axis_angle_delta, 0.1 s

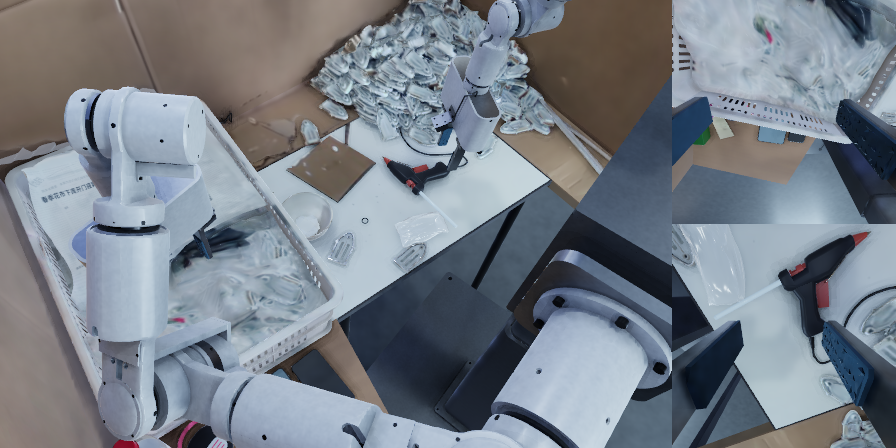R 354 -189 135, 5 8 -100, 78 -63 -1, 58. L 463 387 318, 2 -1 -100, -1 -100 1, 94. Camera 83 498 985, 34 -41 -85, -77 -64 0

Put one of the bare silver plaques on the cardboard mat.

right position: -1.7 4.9 -1.8; rotation: 0.47 -0.21 0.85 10.9; gripper: 5.7
left position: 0.0 0.0 0.0
